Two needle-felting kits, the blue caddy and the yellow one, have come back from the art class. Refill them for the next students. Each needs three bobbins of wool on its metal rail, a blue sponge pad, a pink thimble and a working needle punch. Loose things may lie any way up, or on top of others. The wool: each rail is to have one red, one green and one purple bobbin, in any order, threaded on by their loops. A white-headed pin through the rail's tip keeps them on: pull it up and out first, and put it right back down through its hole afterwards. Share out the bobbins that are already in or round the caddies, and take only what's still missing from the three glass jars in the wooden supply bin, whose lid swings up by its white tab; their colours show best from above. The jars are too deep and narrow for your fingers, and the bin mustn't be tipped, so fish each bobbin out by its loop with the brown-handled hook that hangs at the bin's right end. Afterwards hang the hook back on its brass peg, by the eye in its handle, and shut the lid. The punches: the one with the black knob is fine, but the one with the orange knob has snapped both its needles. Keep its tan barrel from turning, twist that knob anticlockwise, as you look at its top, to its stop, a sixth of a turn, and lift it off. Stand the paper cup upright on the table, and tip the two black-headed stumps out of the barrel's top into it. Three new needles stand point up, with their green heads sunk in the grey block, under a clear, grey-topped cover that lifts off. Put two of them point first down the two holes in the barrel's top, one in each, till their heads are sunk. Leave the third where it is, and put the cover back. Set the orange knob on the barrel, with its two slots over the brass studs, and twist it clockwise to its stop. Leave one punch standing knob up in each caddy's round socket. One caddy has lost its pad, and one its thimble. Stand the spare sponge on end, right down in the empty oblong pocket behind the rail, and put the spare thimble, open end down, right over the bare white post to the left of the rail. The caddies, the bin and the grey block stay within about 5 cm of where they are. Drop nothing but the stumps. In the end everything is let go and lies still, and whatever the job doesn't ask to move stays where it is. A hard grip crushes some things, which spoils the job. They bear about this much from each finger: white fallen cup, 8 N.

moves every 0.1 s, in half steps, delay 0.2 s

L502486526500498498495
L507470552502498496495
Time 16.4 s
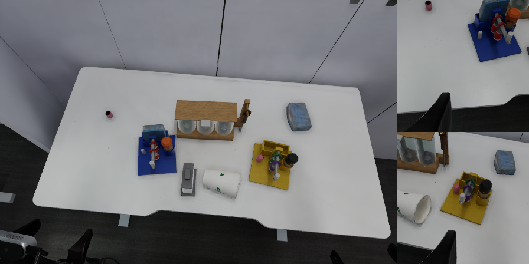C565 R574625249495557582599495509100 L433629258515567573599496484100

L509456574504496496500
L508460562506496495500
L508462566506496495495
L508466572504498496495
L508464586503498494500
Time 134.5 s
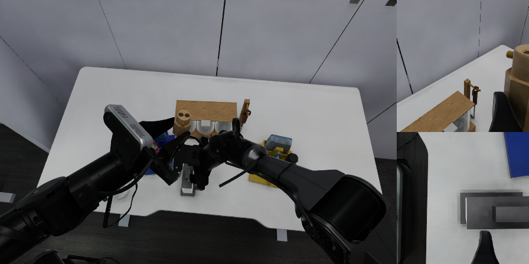C565 R493679302465594503509500600056 L491601298573524564567494426030

R500502496 L527420419487536449490
L518456450493522472490
L510484475497512488490
L507494483497508494490
L507494485499508494490
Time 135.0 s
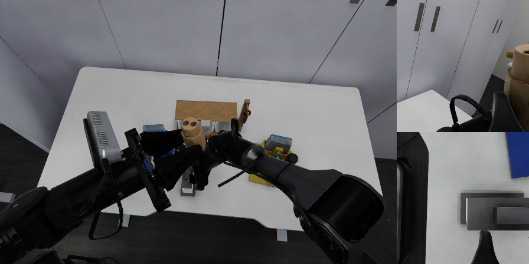C565 R493679302465594503508500600056 L496585285588498547544467417030

L507494485499508494490
L507494485502508496490
L507494487502506496490
L507494487502506496490
L505494489500506496490
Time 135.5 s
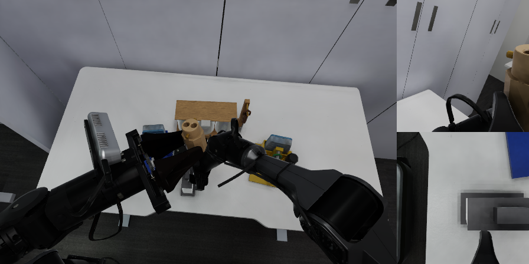C565 R493679302466594503508500600056 L497585285589498546543466416030

L505496488500506496490
L507496487500506496490
L505494489502506496490
L505494489500506496490
L507494489500506496490
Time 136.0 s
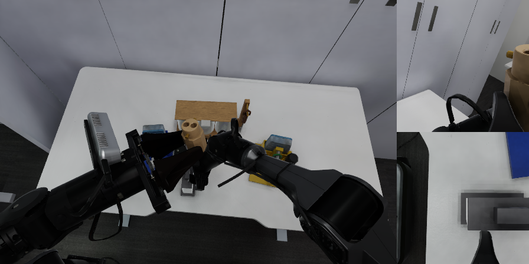C565 R493679302466594503508500600056 L497585285588497547543465417030

L507494487502506496490
L505494488502506496490
L505494489502506496490
L507496487500506496490
L507494487500506496490
L507494489500506496490
L505496489502506496490
L505496488502506496490
L507494487502506496490
L507494489500506496490
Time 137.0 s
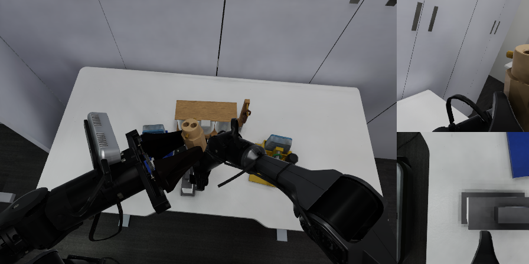C565 R493680302466594503508500600056 L497585285588497547543465417030

L505492489500506496490
R492516501 L507492489500506496490
R486530499 L507492489502506496490
R486532499 L505492489502506496490
R484532503 L505492489502506496490
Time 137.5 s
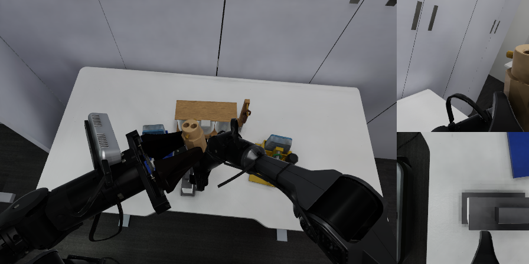C565 R493680301466594502507500600056 L497585285589498546543465417030

R481526510 L505492489502506496490
R481524512 L507492487502506496490
R481520512 L507492487502506496490
R483514512 L507492489502506496490
R483512514 L505492489502506496490
